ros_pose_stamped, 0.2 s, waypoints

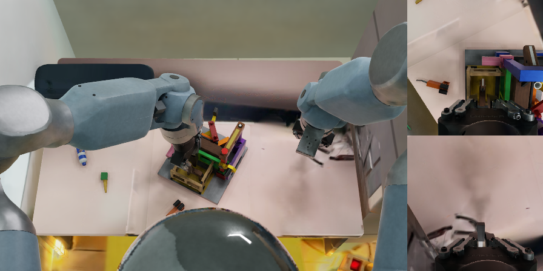R 505 -309 57, 16 -11 -98, 52 86 -1, 14. L 470 -17 68, -8 -11 -99, 82 -57 0, 19. Camera 5 8 1215, 43 -5 -90, -11 -99 0
right_pose: {position: {x: 0.5052, y: -0.3093, z: 0.0572}, orientation: {x: 0.266, y: 0.959, z: -0.029, w: 0.093}}
right_gripper: {position: 0.0137}
left_pose: {position: {x: 0.4704, y: -0.0169, z: 0.0677}, orientation: {x: 0.884, y: 0.463, z: -0.062, w: 0.030}}
left_gripper: {position: 0.0188}

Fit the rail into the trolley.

right_pose: {position: {x: 0.4649, y: -0.2378, z: 0.1161}, orientation: {x: 0.118, y: 0.978, z: -0.056, w: 0.160}}
right_gripper: {position: 0.0000}
left_pose: {position: {x: 0.4689, y: -0.0188, z: 0.1230}, orientation: {x: 0.923, y: 0.372, z: -0.056, w: 0.078}}
left_gripper: {position: 0.0241}
